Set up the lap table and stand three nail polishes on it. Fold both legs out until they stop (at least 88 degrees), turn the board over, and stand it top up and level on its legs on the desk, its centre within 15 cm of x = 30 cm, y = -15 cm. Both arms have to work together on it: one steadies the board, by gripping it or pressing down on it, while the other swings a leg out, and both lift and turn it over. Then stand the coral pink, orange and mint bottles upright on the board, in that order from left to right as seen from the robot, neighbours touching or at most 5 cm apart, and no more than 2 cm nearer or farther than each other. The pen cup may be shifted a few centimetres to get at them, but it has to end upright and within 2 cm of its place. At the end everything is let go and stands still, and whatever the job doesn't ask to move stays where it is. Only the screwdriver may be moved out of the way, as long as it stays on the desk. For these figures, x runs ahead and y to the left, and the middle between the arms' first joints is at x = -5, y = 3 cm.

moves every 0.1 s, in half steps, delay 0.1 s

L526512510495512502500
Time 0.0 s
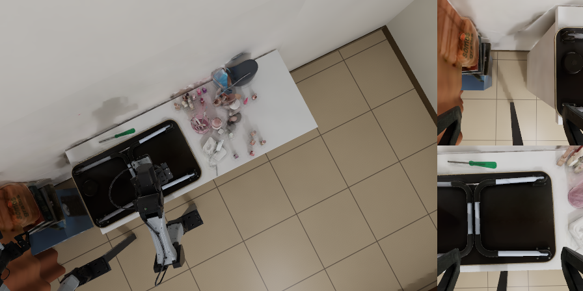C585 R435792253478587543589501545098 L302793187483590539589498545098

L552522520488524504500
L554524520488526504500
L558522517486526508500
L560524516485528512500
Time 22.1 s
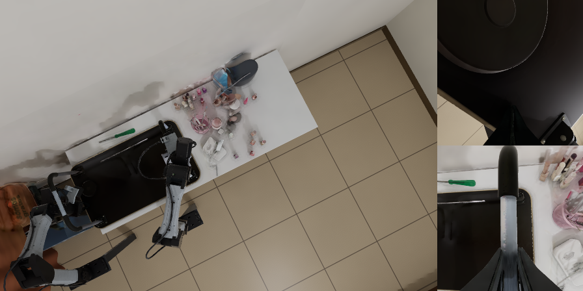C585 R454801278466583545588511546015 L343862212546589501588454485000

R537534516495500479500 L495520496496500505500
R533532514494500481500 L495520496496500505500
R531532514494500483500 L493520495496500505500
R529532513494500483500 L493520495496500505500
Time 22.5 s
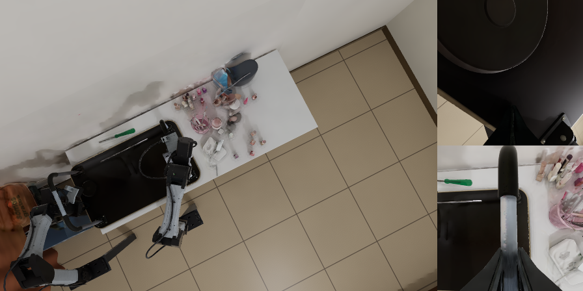C585 R455801278468583545588509546015 L343862212546589501588454485000

R527532512493500485500 L495520496496500505500
R526532512493500485500 L495520496496500505500
R526532512493500485500 L493520495496500505500
R526532512493500485500 L495520496496500505500
R526532512492500486500 L495520496496500505500
R526532512492500486500 L495520496496500505500
R524532511494500487500 L493520495496500505500
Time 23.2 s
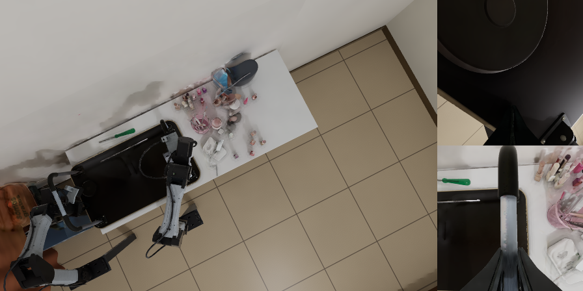C585 R455801278469584545588508546015 L343862212546589501588454485000

R524532511494500487500 L493520495496500505500
R524532511494500487500 L495520496496500505500
R522532508493500489500 L495520496496500505500
R519530507493500489500 L493520495496500505500
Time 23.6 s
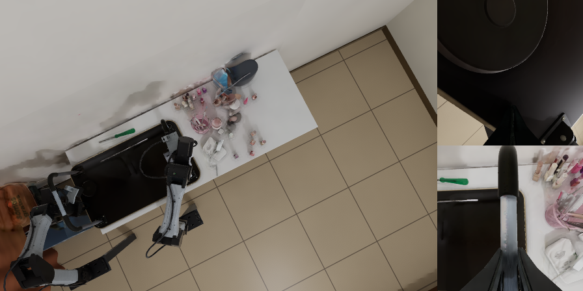C585 R456802279470584546589507546015 L343862212546589501588454485000

R519530507493500489500 L493520495496500505500
R517532506493500491500 L495520496496500505500
R517530506493500491500 L495520496496500505500
R515530506493500491500 L495520496496500505500
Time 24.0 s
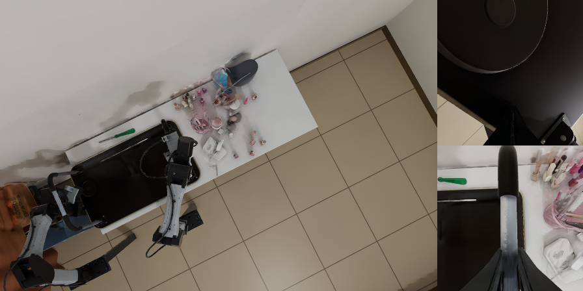C585 R456802279471584546589505546015 L343862212546589501588454485000

R515530506492500493500 L493520495496500505500
R513530505492500493500 L493520495496500505500
R513530505492500493500 L495520496496500505500
R513530505492500493500 L495520496496500505500
R513530505492500493500 L493520495496500505500
R513530505492500493500 L493520495496500505500
R513530505492500493500 L495520496496500505500
R511530504492500493500 L495520496496500505500
R511530504492500493500 L493520495496500505500
R506516502492500493525 L481492495496500505500
R500500500492500493525 L469466493496500505500
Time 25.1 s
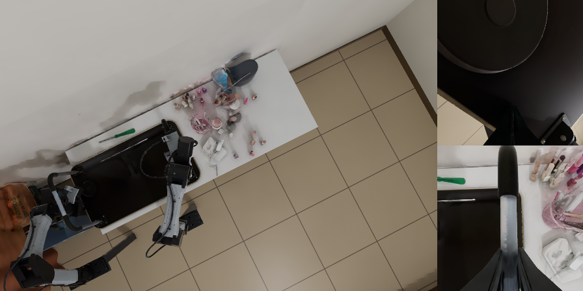C585 R458803279474585546589503545024 L343862212546589501588454485000

R503466486493500497516 L464436482487494501500
R504420467 L463406467478486496500
R494408453500490489500 L478404462472474490500
R485426443493482478500 L496412458467466486500
